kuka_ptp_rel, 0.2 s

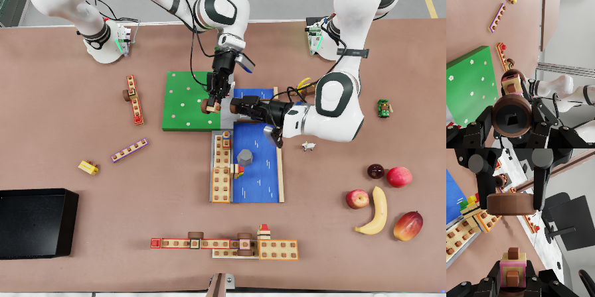R joints 37 30 40 -107 -89 91 63, 418 -9 252, 91 -25 -34, 21 -43 88, 32. L joints -63 24 44 -111 -84 89 34, 443 68 286, -39 -85 -35, -5 -36 93, 52. Camera 855 34 1047, -33 -1 -94, 0 100 -2

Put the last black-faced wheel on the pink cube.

R: PTP_REL {A1 -0.24, A2 0.18, A3 0.28, A4 0.00, A5 -0.14, A6 -0.11, A7 0.07}
R: GRIP(0.1)
L: PTP_REL {A1 -0.14, A2 -0.27, A3 -0.05, A4 -0.33, A5 -0.05, A6 0.47, A7 -0.18}
L: GRIP(11.3)
